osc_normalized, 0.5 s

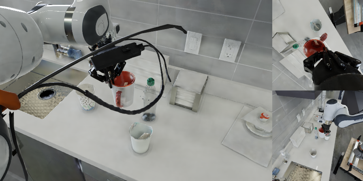R 483 228 447, 9 -5 -99, -93 36 -10, 7. Camera 91 -242 950, 56 50 -66, 67 -74 0

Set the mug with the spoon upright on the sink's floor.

[-0.171, 0.315, 0.054, 0.003, 0.004, 0.059, 1.00]
